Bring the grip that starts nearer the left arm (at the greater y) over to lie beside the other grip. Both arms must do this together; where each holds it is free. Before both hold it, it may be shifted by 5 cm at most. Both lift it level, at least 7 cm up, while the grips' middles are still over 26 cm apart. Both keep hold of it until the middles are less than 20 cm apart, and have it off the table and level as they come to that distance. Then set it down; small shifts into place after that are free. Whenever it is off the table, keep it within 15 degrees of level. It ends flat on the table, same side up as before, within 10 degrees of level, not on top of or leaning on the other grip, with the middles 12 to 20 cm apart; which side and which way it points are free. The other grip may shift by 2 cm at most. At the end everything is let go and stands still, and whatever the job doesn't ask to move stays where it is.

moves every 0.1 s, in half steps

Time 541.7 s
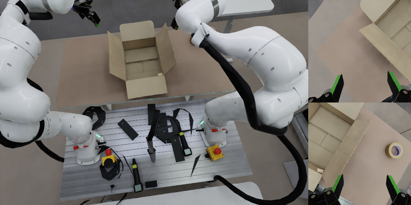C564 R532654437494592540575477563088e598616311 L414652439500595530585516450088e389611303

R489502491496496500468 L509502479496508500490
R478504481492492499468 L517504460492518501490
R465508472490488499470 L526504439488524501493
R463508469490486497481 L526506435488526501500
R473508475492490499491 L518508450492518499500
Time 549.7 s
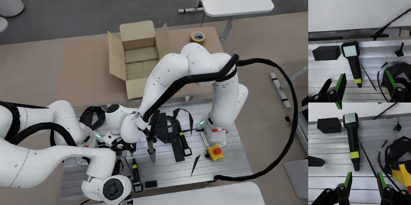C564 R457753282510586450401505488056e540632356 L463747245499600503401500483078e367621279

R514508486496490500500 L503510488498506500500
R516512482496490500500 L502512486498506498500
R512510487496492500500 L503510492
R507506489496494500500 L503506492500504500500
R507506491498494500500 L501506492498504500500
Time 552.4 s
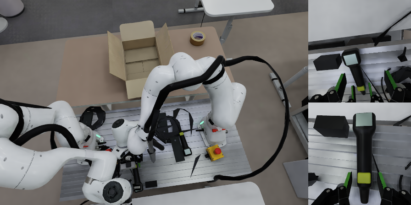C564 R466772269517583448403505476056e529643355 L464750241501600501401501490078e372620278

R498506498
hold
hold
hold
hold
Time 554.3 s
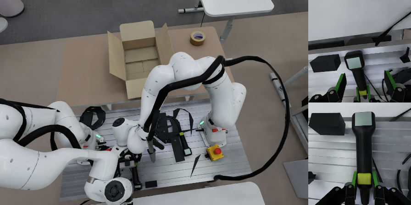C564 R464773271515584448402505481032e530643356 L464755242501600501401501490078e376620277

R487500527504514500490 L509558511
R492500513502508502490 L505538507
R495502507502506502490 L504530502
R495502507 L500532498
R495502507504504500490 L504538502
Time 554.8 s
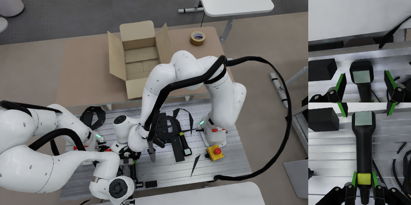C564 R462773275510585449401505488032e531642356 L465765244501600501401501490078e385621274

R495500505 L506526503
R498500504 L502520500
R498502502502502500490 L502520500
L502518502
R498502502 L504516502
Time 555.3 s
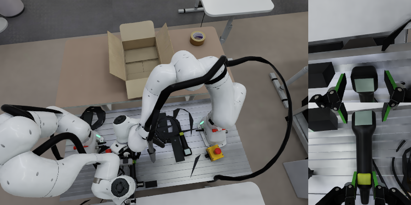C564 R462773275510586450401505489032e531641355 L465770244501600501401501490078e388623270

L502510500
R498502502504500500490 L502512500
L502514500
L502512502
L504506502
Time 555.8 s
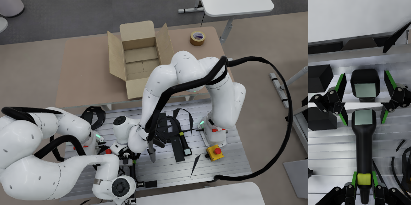C564 R462773275510587452401505489032e531640353 L465773244501600501401501490078e389624268

hold
hold
hold
hold
hold
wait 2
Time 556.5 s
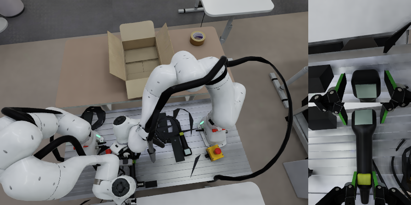C564 R462773276510587452401505489032e531641353 L465773244501600501401501490078e389624267

hold
L500500500500500502460
L500500500500500502460
L500500500500500500460
L498500500502500500460
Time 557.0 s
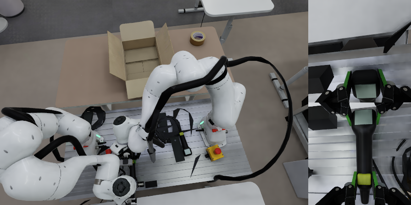C564 R462773276510587452401505489032e531641353 L465773244501600501400501490054e389624267

L500500502502500500460
L500500502500500500460
L500500502500500500460
L500500502500500500460
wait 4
R503484506 L503484508
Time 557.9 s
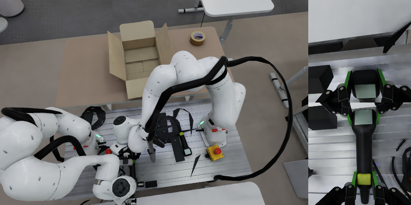C564 R462773276510587452401505489032e532640354 L465773244500600501400501490053e389624268

R506468513 L506470515
R512450518 L514450518
R514444518 L514442520
R513436522 L513436522
R513432524 L515432524
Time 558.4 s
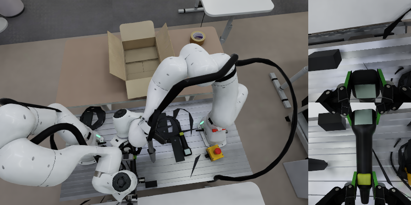C564 R464760281510587452401505489032e541631355 L468760250500600501400500490053e384619278

R513430524500502500490 L513430524
R513430522 L511430522
R509458511 L507456511
R504486500 L504484502
R503504494 L502502496
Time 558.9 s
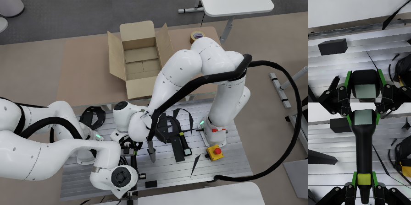C564 R466749285508587452401504490032e550624354 L469749253501600501400501491053e375618281

R502502496
R502500498
R502500496
hold
hold
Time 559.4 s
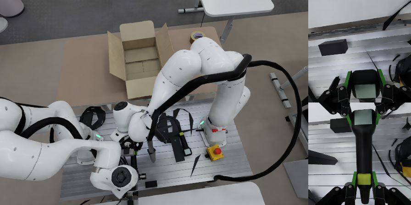C564 R466749285509587452401505490032e550624354 L470749253501600501400501490053e375618281

hold
hold
R499508508504508498490 L491506509504510500490
R498514516508516497490 L480514516510518501490
R500520530514522498490 L474520531514524502490
R508524535517526496490 L477520538518528502490
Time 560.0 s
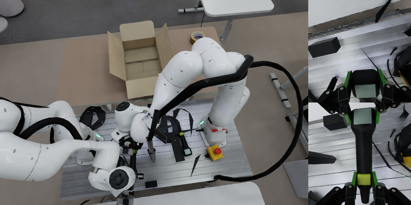C564 R466752289505590457400507504032e552623351 L465753258499600508400499504053e374619280

R519524547519526494490 L488518549520528500490
R528522548519524492490 L500512552520528498490
R542514553521524490490 L513506558520528498490
R548510554521524490490 L519504559520528498490
R557506547517524490490 L530500554519530496490
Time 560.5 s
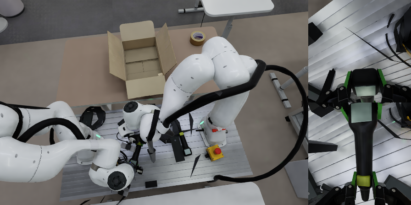C564 R475756302504596472405513530032e560618343 L466756272503597526404496529054e373621277

R561504542516524488490 L532498550519530494490
R539502525509514493490 L521496527511518495490
R540500517507514495490 L522496521508520497490
R554504517507524491490 L527498525510528497490
R566502520509528491490 L534500532513534494490
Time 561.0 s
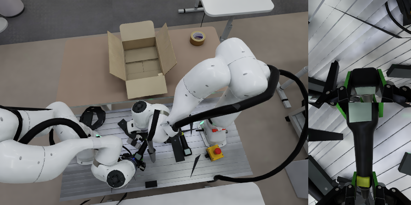C564 R488756308507598480415516550032e570614335 L473756281513593534414494550053e374622274

R563502512509528491490 L531500524511534493490
R559508499505530493490 L526504515509536495490
R557512497505530495490 L526506515507536495490
R556518491502530496490 L525512511502536496490
R550520486500532498490 L523516509500534500490
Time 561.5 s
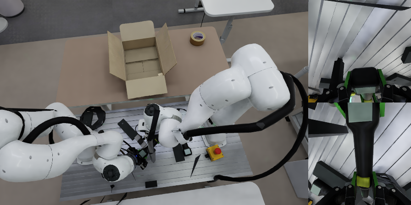C564 R502758306506598482435518574032e581613326 L479758286528590533433493574053e379622273

R545526481498532502490 L520524504498534504490
R541530479495532505490 L516528504495532505490
R531536480495526507490 L510536501495528505490
R518534482495520505490 L504538498495520505490
R512530485498514504490 L498536498497514506490
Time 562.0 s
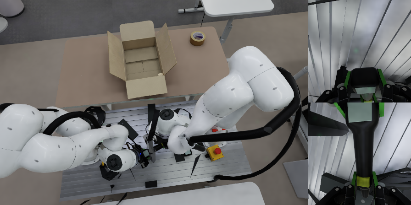C564 R510766301497598478454518587032e580613325 L483766287531592523453494588053e394620276

R505516491498508504490 L496522498497510506490
R503514494500504504490 L496520498500506504490
R501514494500502502490 L494522497
R499518494500502502490 L494522497500504502490
R500514496 L494518499
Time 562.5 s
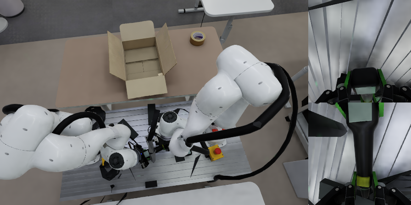C564 R511771300495597478459518589032e572614329 L483771287531593520458494590053e402621275

R500512498498500500490 L496516500
R500512498 L496516500502502502490
R500510500 L494514499
R498508500 L494512499
R500506500 L496510500
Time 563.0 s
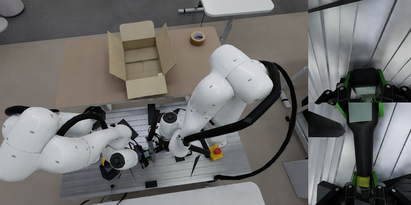C564 R511773299494597478459518589032e568615331 L483773287530593520458494591053e405622274

R500506500 L496506500
R500504500 L496506500
R500504500 L496506500
R500504500 L496506500
R500504500 L496506500
R500504500 L496506500
R500504500 L496506500
R500504500 L496506500
R500504500500500500514 L496506500502502500514
R500504500500500500514 L496506500502502500513
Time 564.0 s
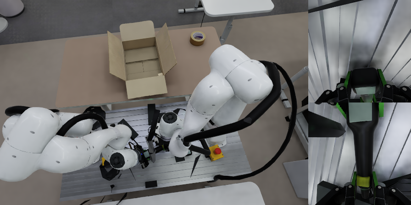C564 R511773299494597478459518590035e567615332 L483773287530593520458494591056e405622274

R500504500500500500514 L496506500502502500513
R502504502500498500508 L500502498500502500506
L501500494
hold
hold
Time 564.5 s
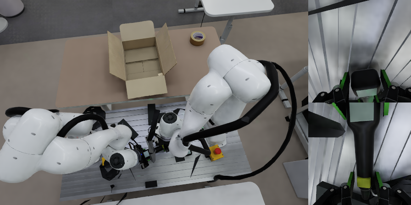C564 R511774299494597478459518589046e567615332 L483774287530593520459494591065e405623274

hold
hold
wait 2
R497480506 L495478495
R494460513 L487458488
R479442528 L481442477
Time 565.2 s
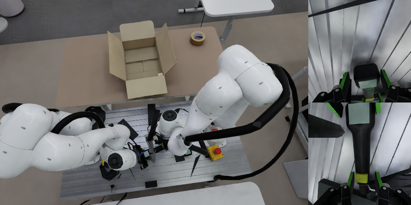C564 R509768302494597478459518589046e575614328 L482768285530593520459494591065e399620277

R467442536 L487438474
R465462536 L498452482
R475482523 L499474488
R484492512 L504486497
R487492510 L502488496
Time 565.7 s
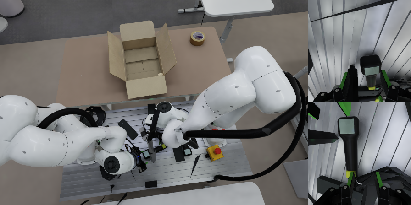C564 R503761308494597478459518589046e584613324 L481760281530593519459494591065e388617282

R487490510 L501488492
R489492509 L501490494
R491492507 L502490496
R491494507 L502490496
R489492509 L502490496
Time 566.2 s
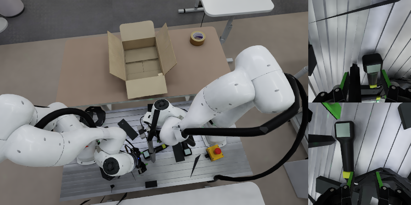C564 R500759311494597478459518589046e584613324 L481758279530593520459494591065e386616283

R493494505 L502492498
R498498502 L502496500
hold
hold
hold
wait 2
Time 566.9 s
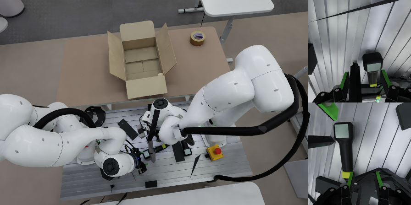C564 R499759311494597478459518589046e584613324 L481758279530593520459494591065e385617282

hold
hold
hold
hold
hold
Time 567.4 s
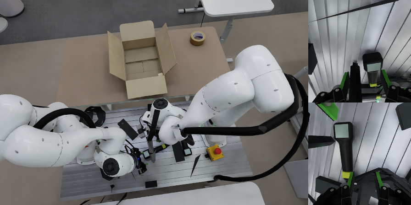C564 R499759311494597478459518589046e584613324 L481758279530593520459494591065e385617282

hold
hold
hold
hold
hold
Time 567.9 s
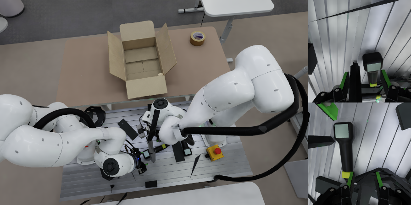C564 R499759311494597478459518589046e584613324 L481758279530593520459494591065e385617282

hold
hold
hold
hold
hold
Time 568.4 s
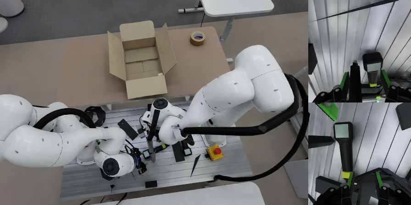C564 R499759311494597478459518589046e584613324 L481758279530593520459494591065e385617282

done
